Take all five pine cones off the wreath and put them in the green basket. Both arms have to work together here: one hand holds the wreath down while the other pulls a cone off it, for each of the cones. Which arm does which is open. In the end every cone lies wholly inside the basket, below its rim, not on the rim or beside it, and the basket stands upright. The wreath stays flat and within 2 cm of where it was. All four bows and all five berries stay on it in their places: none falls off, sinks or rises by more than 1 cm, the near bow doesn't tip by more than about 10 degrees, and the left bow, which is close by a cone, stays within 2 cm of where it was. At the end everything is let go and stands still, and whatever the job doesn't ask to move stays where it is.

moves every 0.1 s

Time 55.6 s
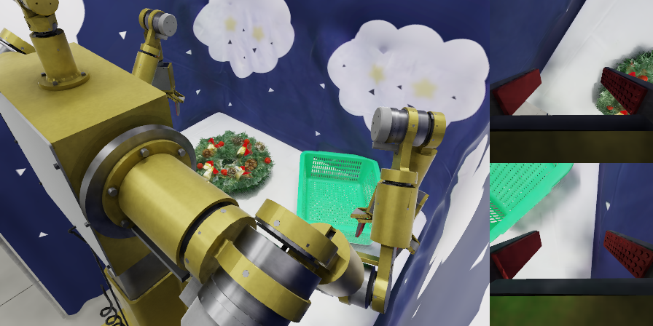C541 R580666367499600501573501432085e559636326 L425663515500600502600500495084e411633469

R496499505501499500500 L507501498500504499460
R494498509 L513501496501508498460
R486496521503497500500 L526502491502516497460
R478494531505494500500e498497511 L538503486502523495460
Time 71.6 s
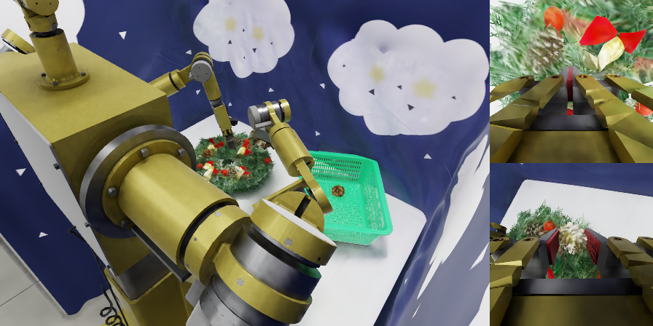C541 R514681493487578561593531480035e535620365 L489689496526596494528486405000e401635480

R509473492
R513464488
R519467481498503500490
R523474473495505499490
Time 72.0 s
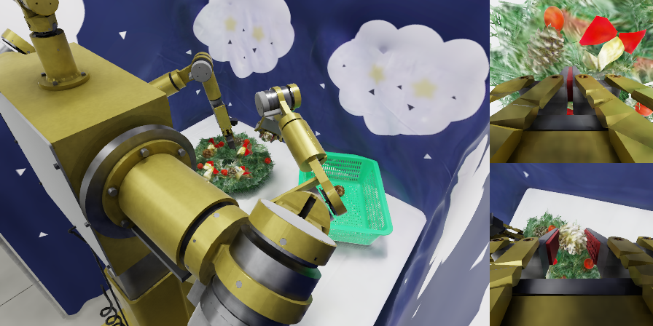C541 R520668488488579560592531478035e542618363 L489689496526596494528486405000e401635480

R527485465491506499490
R531495457487509500490
R534498452486511499490
R535498451486511499490
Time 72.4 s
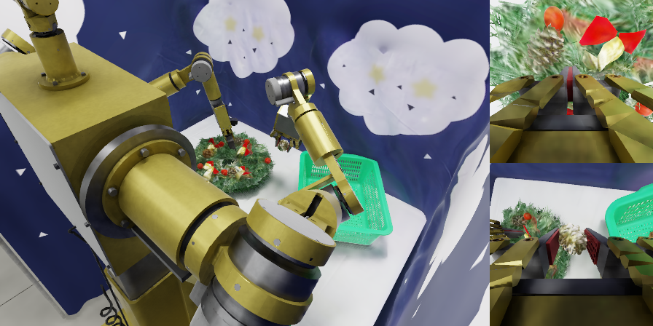C541 R535665466497590543588523458035e550614360 L489689496526596494528486405000e401635480

R536499450485510499490
R536499450485511499490
R537500449485511499490
R536501449486510500490
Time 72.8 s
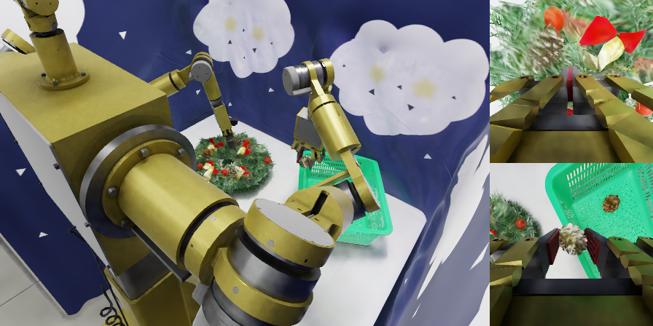C541 R551665444503598520580510440035e556610358 L489689496526596494528486405000e401635480

R536503450486511500490
R537504450486511499490
R533504455488509499490e515492490
R528504461489507499490
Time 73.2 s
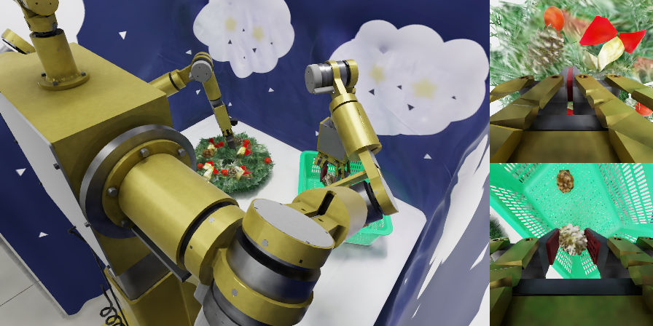C541 R566666423506600500570496428035e561607354 L489689496526596494528486405000e401635480

R520503473493505500490
R512502485496503500490
R506501493
hold
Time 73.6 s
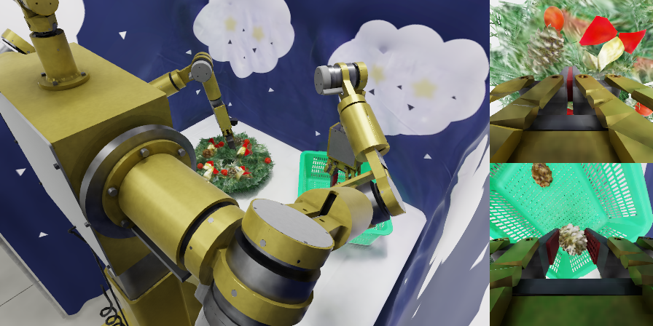C541 R570667417506600494567491426035e563606353 L489689496526596494528486405000e401635480

hold
hold
R500506500
R500512500
R500525498
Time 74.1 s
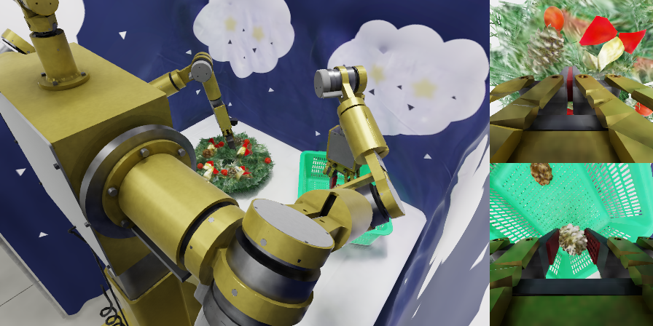C541 R570669417506600494567491426035e563607352 L489689496526596494528486405000e401635480

R500537498
R500543497
R500546496
R499538497
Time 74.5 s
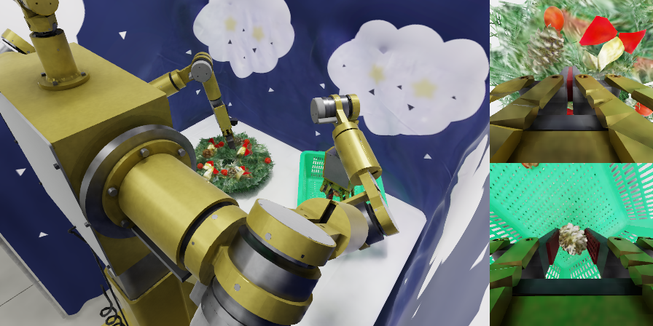C541 R570687417506600494567492426035e562615349 L489689496526596494528486405000e401635480

R500527498
R500519498500500500518
R500514498500500500518
R500506499500500500515
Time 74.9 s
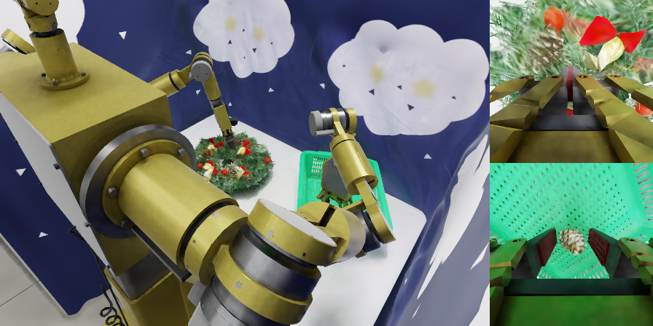C541 R570696416506600494567492426048e561619347 L489689496526596494528486405000e401635480

Re496504500
Re496504501
hold
hold
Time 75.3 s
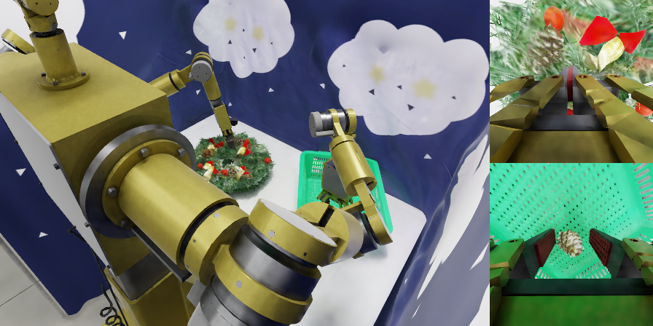C541 R571697416506600494567491426051e560620347 L489689496526596494528486405000e401635480

hold
R500494500
R500487501
R500471502
R499457502
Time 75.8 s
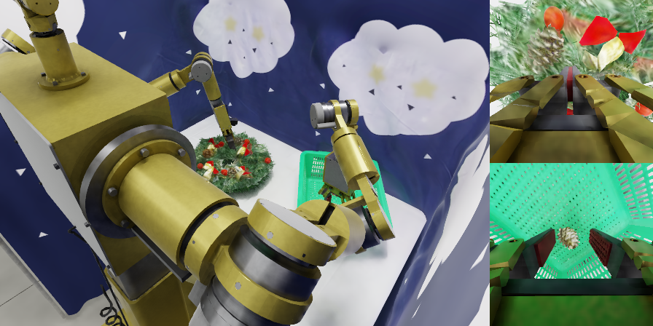C541 R571690415506600493567491426051e561617348 L489689496526596494528486405000e401635480

R498448504
R498444504
R490454507502502502500
R484464510503505502500
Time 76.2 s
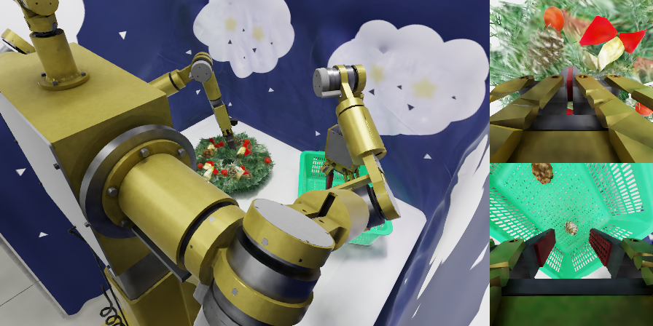C541 R568667418505600494565493424051e561608353 L489689496526596494528486405000e401635480

R469479516504508504500
R457490521506510506500
R448496523507512507500
R443498526508513508500
